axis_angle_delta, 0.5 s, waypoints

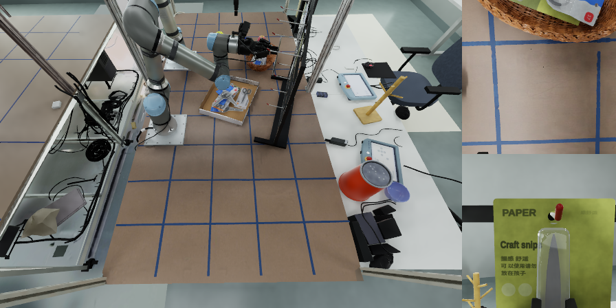R 639 -280 481, 96 -27 1, -27 -96 0, 17. L 469 371 354, 0 0 -100, 0 -100 0, 87. Camera 433 -1113 997, -1 48 -87, 100 -1 -1

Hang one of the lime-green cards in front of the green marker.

right position: 1.2 -0.5 0.0; rotation: -0.02 0.04 -1.00 0.5; gripper: 0.0
left position: 0.0 0.0 0.0
